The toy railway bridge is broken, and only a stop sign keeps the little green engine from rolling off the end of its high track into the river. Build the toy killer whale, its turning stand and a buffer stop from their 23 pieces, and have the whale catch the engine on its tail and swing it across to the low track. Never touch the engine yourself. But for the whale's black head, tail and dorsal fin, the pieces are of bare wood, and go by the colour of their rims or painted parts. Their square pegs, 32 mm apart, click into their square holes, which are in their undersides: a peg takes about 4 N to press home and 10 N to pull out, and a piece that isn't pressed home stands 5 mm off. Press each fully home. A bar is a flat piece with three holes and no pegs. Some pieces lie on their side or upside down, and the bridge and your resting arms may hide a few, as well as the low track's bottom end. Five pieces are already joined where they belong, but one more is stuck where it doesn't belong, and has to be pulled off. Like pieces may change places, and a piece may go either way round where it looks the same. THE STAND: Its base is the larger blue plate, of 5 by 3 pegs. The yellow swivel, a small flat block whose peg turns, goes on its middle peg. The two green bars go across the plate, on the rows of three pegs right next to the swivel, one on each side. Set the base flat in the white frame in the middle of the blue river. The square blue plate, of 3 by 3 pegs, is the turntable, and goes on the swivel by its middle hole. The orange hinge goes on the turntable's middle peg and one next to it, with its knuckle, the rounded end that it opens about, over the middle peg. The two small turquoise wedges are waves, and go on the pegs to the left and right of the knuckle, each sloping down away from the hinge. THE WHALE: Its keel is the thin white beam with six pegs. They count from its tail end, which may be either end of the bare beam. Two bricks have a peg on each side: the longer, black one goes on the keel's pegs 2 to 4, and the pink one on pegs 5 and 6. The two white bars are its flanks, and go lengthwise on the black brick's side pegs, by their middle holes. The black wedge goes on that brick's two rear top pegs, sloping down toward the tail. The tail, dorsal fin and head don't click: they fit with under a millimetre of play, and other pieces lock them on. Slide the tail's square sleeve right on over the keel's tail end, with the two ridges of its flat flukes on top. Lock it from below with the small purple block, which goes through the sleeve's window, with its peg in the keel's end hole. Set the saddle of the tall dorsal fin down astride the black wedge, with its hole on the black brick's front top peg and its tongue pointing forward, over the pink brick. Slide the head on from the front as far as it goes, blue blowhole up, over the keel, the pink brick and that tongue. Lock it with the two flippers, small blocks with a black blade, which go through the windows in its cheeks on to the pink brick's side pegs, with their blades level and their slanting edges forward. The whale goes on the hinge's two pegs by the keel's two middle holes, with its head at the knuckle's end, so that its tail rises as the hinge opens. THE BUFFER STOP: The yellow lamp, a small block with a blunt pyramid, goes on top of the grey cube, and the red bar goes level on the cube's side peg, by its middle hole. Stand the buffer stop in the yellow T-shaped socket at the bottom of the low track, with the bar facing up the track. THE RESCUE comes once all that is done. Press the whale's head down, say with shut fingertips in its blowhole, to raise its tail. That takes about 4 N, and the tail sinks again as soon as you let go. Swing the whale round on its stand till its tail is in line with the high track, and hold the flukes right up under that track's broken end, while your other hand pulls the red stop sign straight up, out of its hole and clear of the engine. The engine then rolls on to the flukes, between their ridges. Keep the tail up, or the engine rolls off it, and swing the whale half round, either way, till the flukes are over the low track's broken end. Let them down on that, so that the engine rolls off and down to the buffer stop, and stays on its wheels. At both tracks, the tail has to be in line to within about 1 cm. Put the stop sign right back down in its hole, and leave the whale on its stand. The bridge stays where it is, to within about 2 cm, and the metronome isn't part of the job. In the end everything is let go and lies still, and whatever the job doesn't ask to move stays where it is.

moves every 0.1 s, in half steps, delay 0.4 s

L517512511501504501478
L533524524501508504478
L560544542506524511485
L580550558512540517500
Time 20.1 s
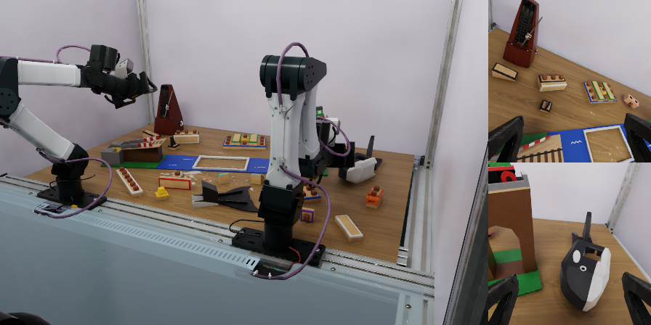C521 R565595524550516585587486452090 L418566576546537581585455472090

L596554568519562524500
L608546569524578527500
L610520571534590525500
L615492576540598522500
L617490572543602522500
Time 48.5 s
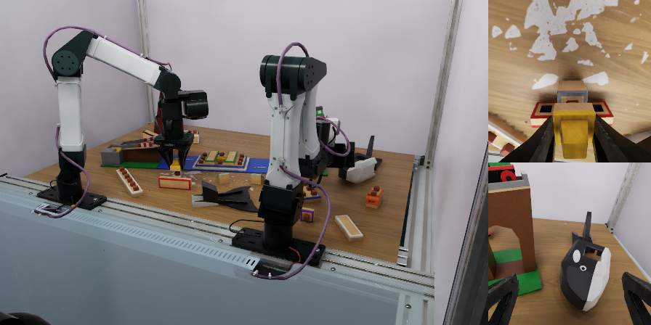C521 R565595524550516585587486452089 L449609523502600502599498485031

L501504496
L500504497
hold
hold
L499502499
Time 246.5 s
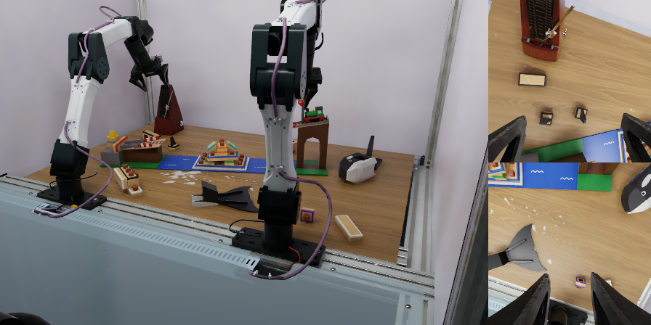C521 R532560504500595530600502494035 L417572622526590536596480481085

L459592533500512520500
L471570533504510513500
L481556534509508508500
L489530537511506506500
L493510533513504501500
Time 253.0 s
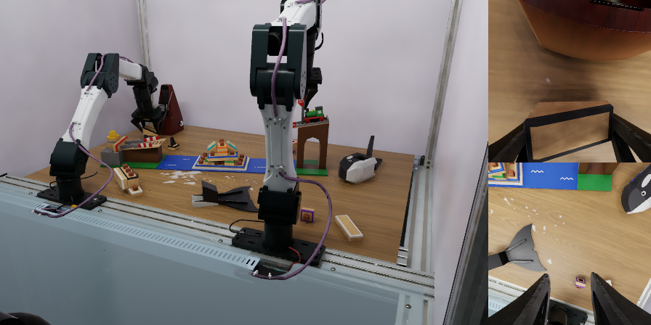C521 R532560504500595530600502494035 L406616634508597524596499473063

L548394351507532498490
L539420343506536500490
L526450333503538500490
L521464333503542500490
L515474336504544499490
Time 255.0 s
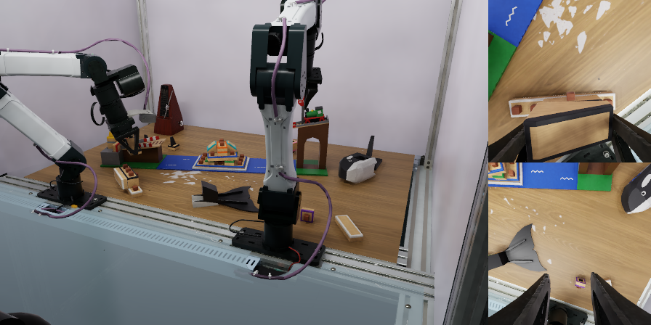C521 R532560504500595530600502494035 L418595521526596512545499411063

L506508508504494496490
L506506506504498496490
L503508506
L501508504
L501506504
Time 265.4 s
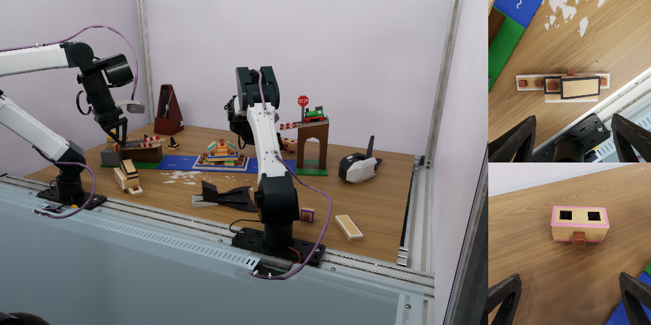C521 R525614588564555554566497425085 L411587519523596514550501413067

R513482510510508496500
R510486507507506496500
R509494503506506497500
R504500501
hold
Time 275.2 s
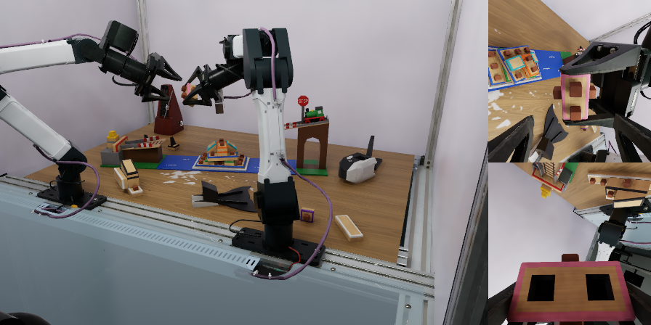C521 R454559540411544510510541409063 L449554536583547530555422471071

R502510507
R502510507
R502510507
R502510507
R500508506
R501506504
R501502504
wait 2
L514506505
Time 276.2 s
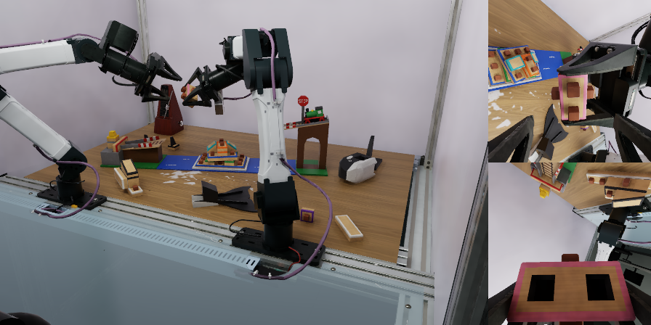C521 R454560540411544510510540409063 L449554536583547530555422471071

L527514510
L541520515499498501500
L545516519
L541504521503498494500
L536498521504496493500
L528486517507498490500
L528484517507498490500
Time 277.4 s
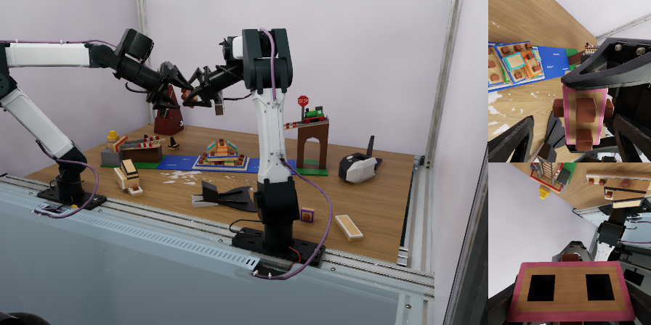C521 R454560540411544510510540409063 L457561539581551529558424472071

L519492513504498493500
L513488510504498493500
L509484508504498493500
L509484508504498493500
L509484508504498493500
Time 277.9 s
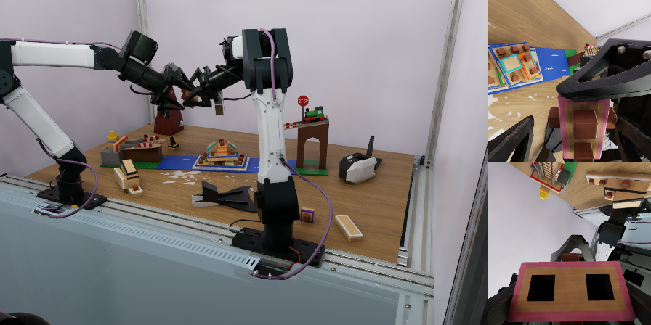C521 R454560541411545510510540409063 L459562540581551529558423472071

L507486507503498494500
L506490506
L503496503
L501496501
hold
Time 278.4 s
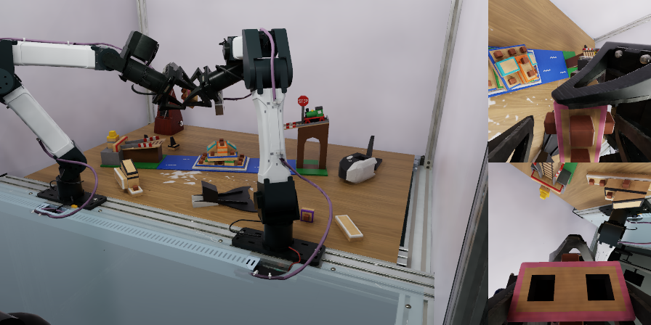C521 R454560541411544510510540409063 L460561540582549530557423472071

hold
hold
L500498500500500500470
L500498500500500500470
L500498500500500500480
L500498500500500500488
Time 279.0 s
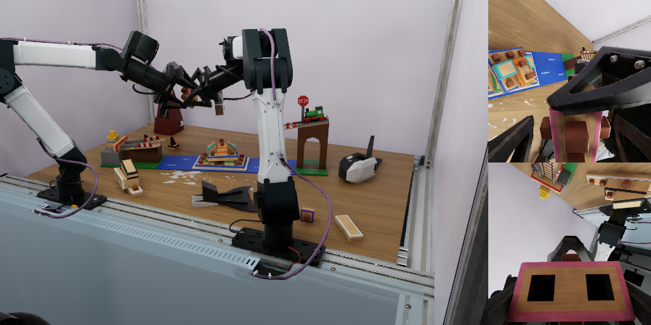C521 R454560541411544510510540409063 L461561541582548531556422472071

L500498500500500500488
L500498500500500500488
R500498500500500500514
R500498500500500500510
R500498500500500500508
hold
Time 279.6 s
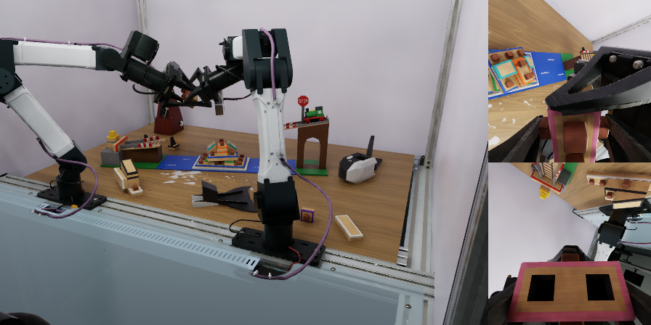C521 R454560541411544510510540409063 L461560541582548531556422471053

hold
hold
hold
R511496497
R524490495
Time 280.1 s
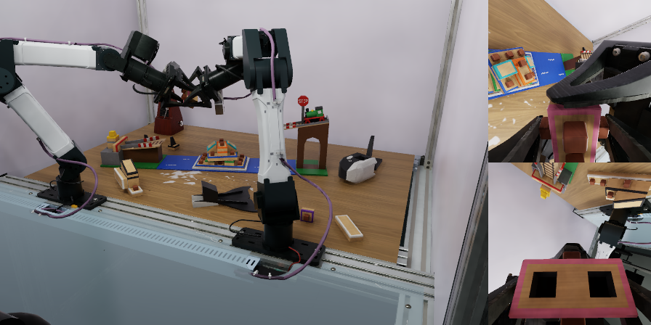C521 R454560541411544510510541409073 L461561541582548531556422472053

R535484492
R542482491
R542482485
R538482481496496501500
R537482480494496503500 L499504496
R537482480494494503500 L499504496
R541480478494494503500 L500504497
R545480477493494504500
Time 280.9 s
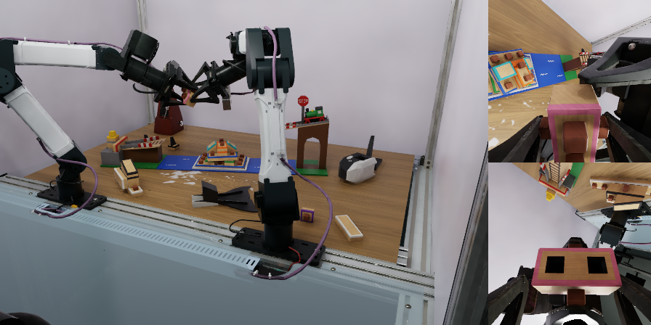C521 R459557542412545513509542410073 L461560541582547531556422472053

R552476464490494504500
R555468453490494504500
R549466447490494504500 L496480510506498497490
R539466443492494506500 L490460521511494494490
R519478452490494507500 L478424540521486490490
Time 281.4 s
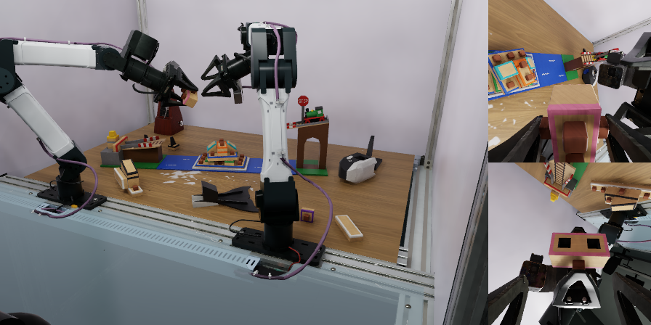C521 R469552542412546514509544411073 L461560541582548532556422472053

R505488460490494507500 L470392554530480484490
R497488469493494507500 L447360569538472481490
R495488476494496509500 L430344577544464481490
R495486479494496509500 L412340576545458485490
R496486482496496507500 L399344572542454488490
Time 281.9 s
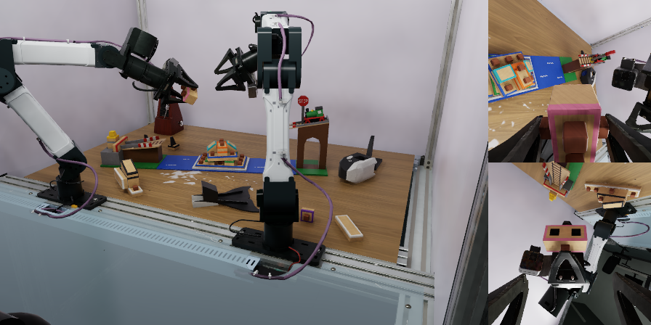C521 R478548537413547513509543410073 L460556543582545534555422471053

R496488484496498507500 L383356565538450492490
R497490489 L372366560535446495490
R498494493 L355386551530440501490
R500496494 L344402546523434505490
R501498496 L342470547500430517490
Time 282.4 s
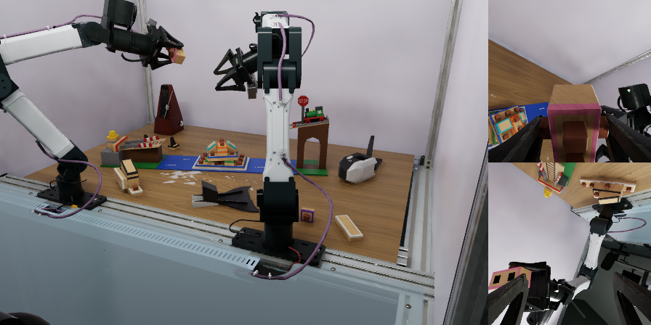C521 R478547535412546511510541409072 L450530554578526556551422464053

R501500496 L348532550479430527490
R501500496 L389616545457444536490
L427674538438460540490
L462702519428476536490
L480722512424484535490
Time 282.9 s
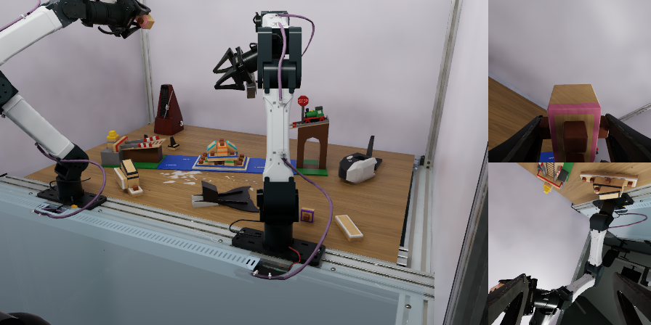C521 R477546534411544510510541409072 L423506565551511586561426473053

R500504503 L489730494420490534490
L488722478421494529490
L485710455421496524490
L481696439421494521490
L476690421420494519490
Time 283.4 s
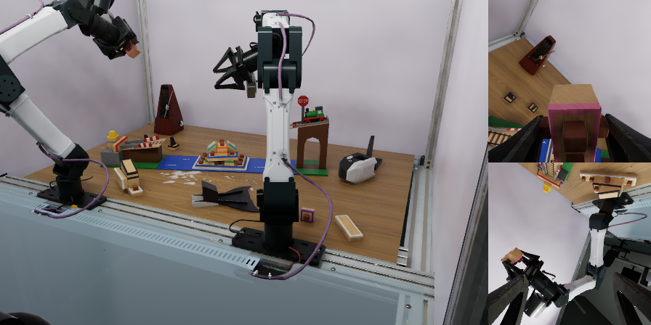C521 R478546533411544510510541409072 L411528570529542586577436506053

L475688411418494521490
L468678396418492521490
L465664387420492519490
L462644387425490516490
L463628389431490516490
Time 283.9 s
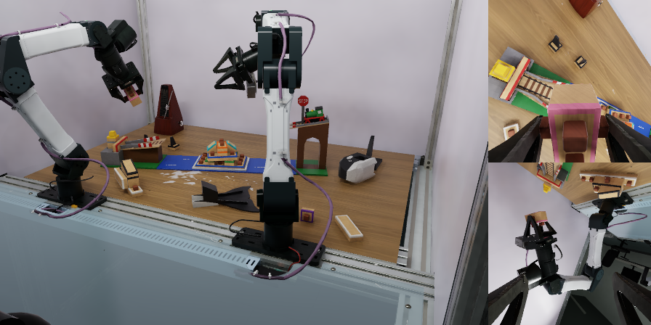C521 R478546533411544510510541409072 L411569563516583554586462534053

L466614408445492513490
L474604427459492510490
L480588452473494507490
L487574473484494504490
L493548487490494502490
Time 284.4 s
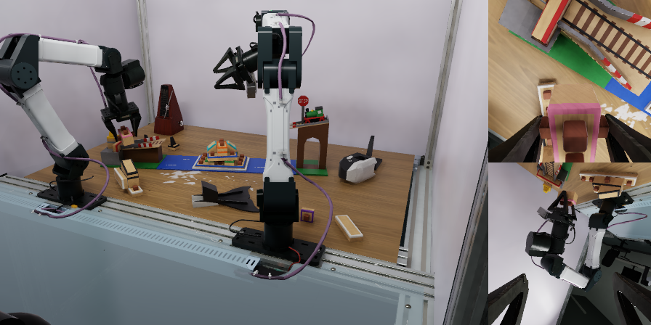C521 R478546534411544510510540409072 L406596546505599515588488546053

L494530492493494502490
L491518489494494503490
L489514486493494504490
L484516482492496506490
L483516480489496506490
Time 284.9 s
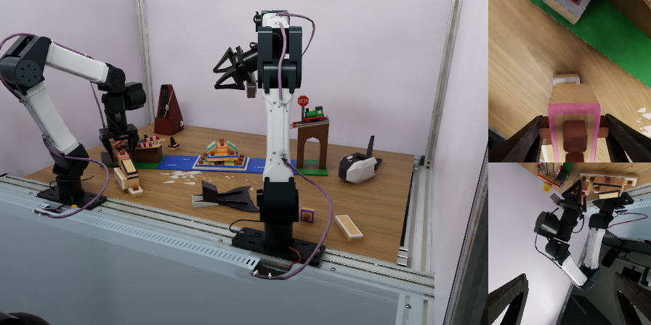C521 R478546534411544510510541409072 L405609540502600503588496548053

L484514482490496504490
L489508486493498504490
L493504490494498503490
L496502493
L497500494
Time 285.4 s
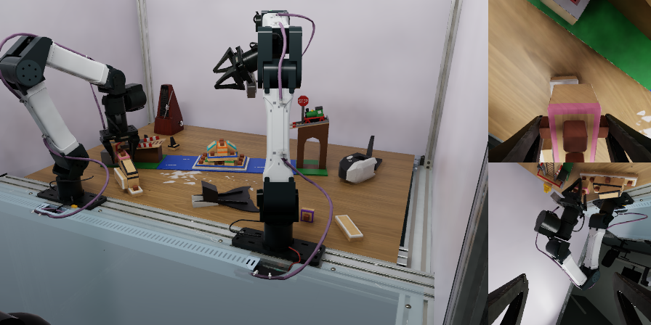C521 R478546534411544510510541409072 L404610541502600503587496549053

L497500494
L499500496
hold
hold
hold
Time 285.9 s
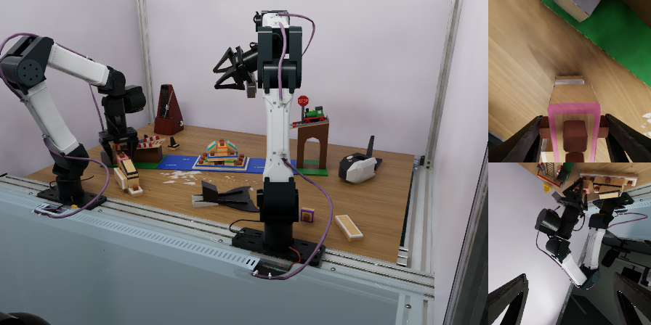C521 R478546534411544510510541409072 L404611540502600501587498550053

hold
L501502499
L503504497
L503506494
L504508493501500501490
L504508496
L507508498
L507506501
L507504504
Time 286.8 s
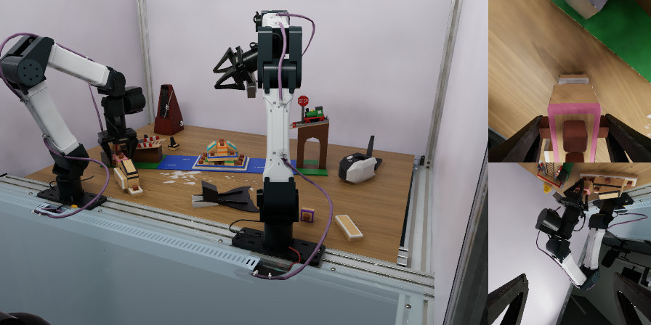C521 R478546534411544510510541409072 L403611539501600500586499551053

L507502504
L506500506
L506500506
L506500506
L506500506
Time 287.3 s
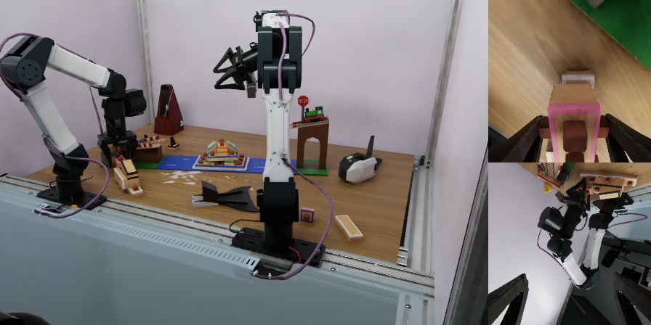C521 R478546534411544510510541409072 L403612537500600499586501551053

L504500504
L503500503
hold
hold
hold
hold
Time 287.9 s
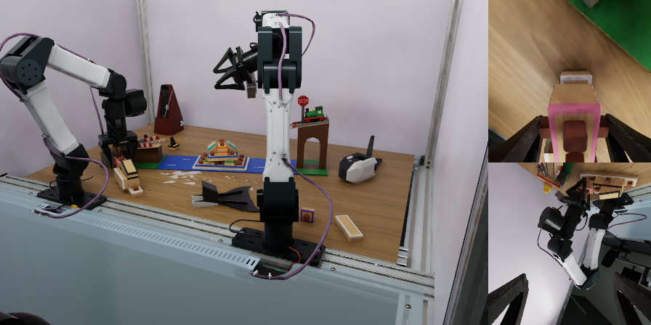C521 R478546534411544510510541409072 L404613537500600499586500551053

hold
hold
hold
hold
hold
hold
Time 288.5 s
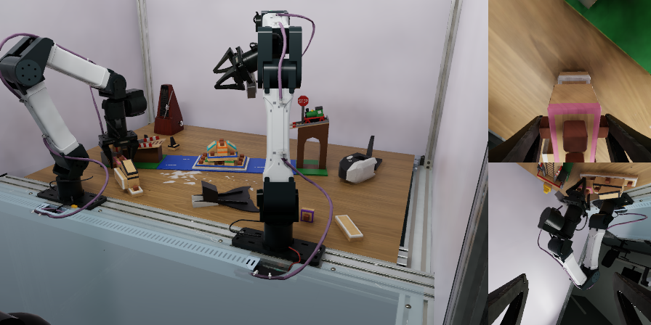C521 R478546534411544510510541409072 L404613537501600500586499551053

L500500503
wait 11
L503498503
L503498503
L501498504
L501496504
L501496504
L503496503
L501496501
hold
hold
hold
hold
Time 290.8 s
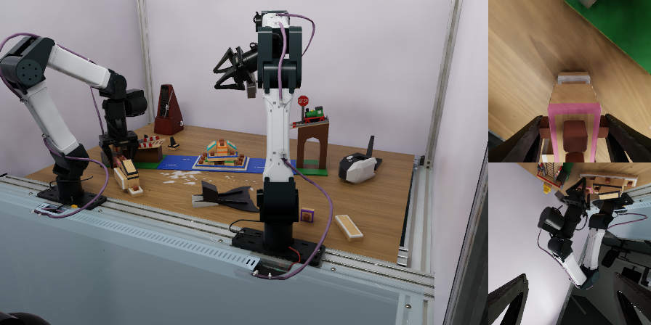C521 R478546534411544510510541409072 L404613538501600500586500551053

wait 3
L500504500497500503490
L500508500
L500512500494500506490
L499516499493500507490
L499514499494500506490
L497510500
L499506501
L499504501
L500504500
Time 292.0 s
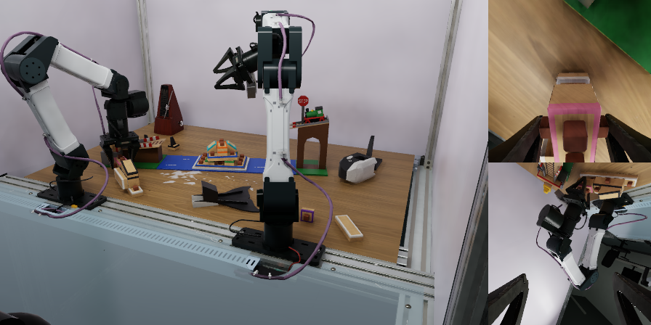C521 R478546534411544510510541409072 L404614538499600498586502551053

L499504499
L499504499
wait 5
L493514493
L489526486
L483532478496500501490
L478536471493500504490
L480532472489500506490
L483526472489500506490
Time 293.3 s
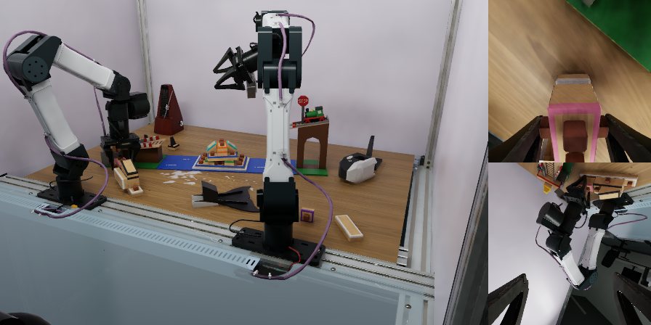C521 R478546534411544510510541409072 L404615538498600497586503551053

L481526471489500506490
L481526471487500507490
L491512486496500501490
L501498499501500499490
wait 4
L500500500501500499523
L499500499501500499523
L499500499501500499519
hold
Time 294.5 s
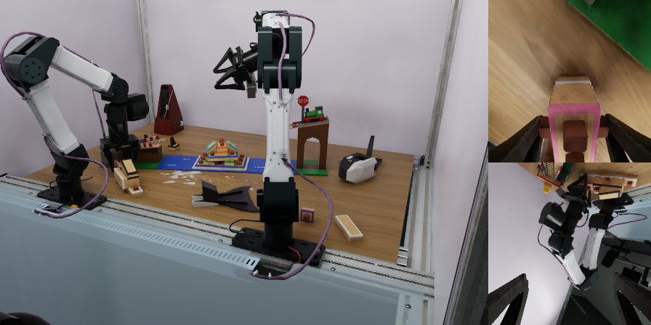C521 R478546534411544510510541409072 L404616538499600499586501551053

L499502496
L499504496
R513518490507496493481 L499482496
R524536481513494484481 L499462496
R543566464522488471488 L500432497
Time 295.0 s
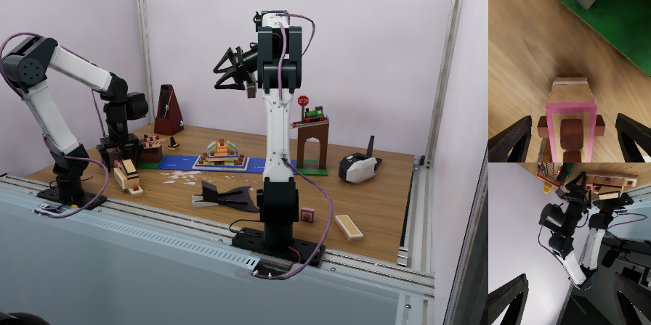C521 R478546534411544510510541409072 L404616538500600501586499551075

R560588447526482461500 L501404501
R580598424535472450500 L500390503
R591602413542462440500 L493392496
R602610398536452434500 L487408490493500504500
R609614394530446432500 L483420489490500504500
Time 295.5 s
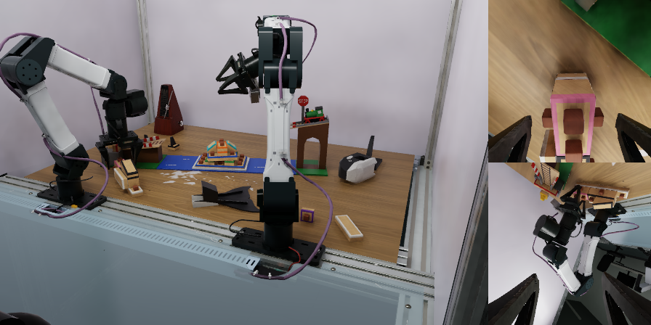C521 R481553533414549509515542411054 L405611538500600502586499551075

R617614391518440433500 L483448486490500504500
R623614385508438435500 L484470487490502504500
R627606381496436438500 L490488487490502504500
R629600374487434442500 L494492492494504503500
R630590370478434448500 L497492497
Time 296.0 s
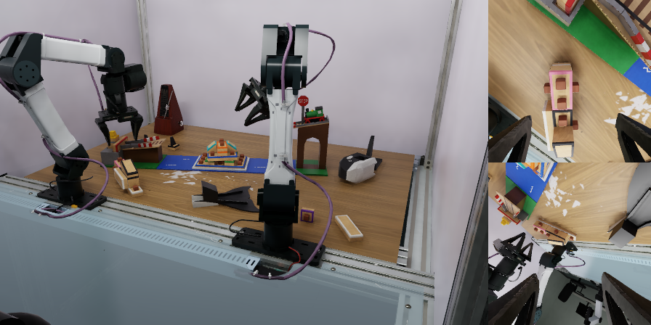C521 R498572519432573505546548425054 L406594541502600504586496552075

R630584364470436454500 L499492499
R619576367466442464500 L500492500
R609570374461448471500 L501492501
R586566389464456479500
R568566399467462485500
